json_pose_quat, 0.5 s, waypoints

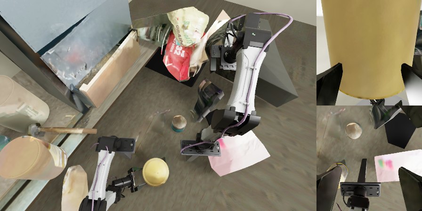R 276 -277 701, 48 0 -87, 0 -100 0, 87. L -139 94 114, 28 -81 -52, 94 33 0, 87. Camera -189 -18 1234, 46 3 -89, 4 -100 -1
{"right": {"position": [0.276, -0.277, 0.701], "rotation": [0.001, -0.968, -0.002, -0.250], "gripper": 0.087}, "left": {"position": [-0.139, 0.094, 0.114], "rotation": [0.401, 0.506, 0.710, -0.283], "gripper": 0.087}}

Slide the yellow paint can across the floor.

{"left": {"position": [-0.124, 0.108, 0.154], "rotation": [0.427, 0.503, 0.694, -0.289]}}
